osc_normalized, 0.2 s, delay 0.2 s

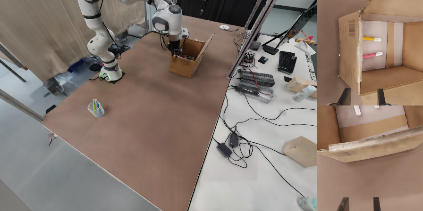R 512 -302 260, -2 27 -96, 98 -18 -7, 33. L 525 222 385, 1 -53 -85, 2 -85 53, 34. Camera 846 -1152 849, -29 50 -82, 87 49 -1

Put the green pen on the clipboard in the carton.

[-0.028, -0.174, -0.001, -0.015, 0.050, -0.227, 0.26, 0.000, 0.000, 0.000, 0.000, 0.000, 0.000, 0.21]
